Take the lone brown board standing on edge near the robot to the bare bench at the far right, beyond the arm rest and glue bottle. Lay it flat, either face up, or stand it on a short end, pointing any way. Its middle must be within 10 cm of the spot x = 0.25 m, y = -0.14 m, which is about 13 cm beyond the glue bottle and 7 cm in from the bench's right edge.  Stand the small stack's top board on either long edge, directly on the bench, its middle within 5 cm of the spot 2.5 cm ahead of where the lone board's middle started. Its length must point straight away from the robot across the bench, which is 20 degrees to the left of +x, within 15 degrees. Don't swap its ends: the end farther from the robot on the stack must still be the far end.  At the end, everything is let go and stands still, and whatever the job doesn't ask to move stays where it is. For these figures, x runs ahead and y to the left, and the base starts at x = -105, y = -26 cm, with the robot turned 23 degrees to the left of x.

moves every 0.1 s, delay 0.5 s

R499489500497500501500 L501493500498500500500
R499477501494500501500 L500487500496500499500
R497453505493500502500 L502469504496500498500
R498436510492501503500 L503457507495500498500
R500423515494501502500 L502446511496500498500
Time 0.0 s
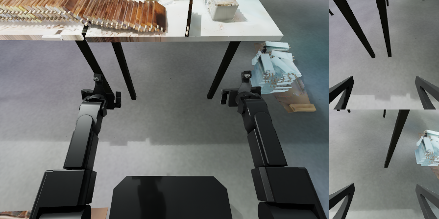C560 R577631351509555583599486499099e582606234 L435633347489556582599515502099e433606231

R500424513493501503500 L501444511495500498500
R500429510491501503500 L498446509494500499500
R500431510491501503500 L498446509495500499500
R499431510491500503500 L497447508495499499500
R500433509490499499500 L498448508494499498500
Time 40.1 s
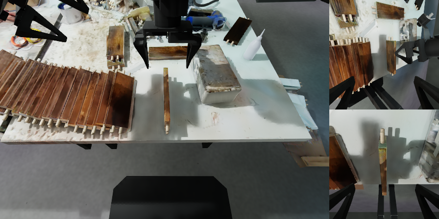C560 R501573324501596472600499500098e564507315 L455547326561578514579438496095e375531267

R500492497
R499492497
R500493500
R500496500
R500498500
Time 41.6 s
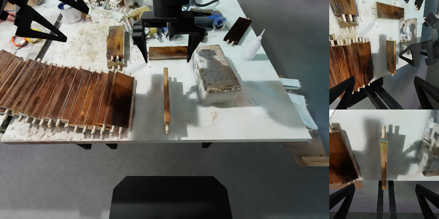C560 R501568323501596473600500501098e564503314 L455547326561578514579438496095e375531267

hold
hold
hold
hold
hold
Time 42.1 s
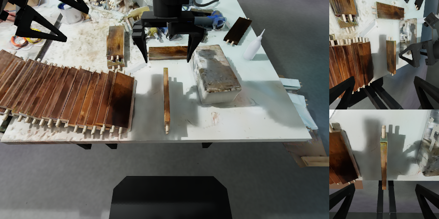C560 R501568323501596473600500501098e564503314 L455547326561578514579438496095e375531267

done
